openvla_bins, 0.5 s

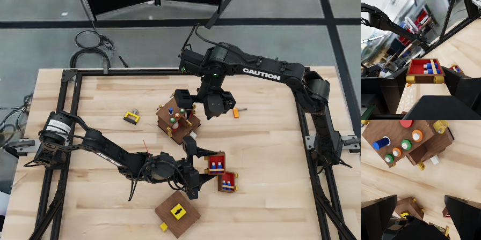R 57 -12 947, -25 71 66, 94 1 35, 70. L 100 135 909, 96 -12 25, 5 96 28, 66. Camera 1022, -1 -42 -91

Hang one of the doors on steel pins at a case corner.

136 141 119 87 144 140 227 121 123 120 155 151 155 82
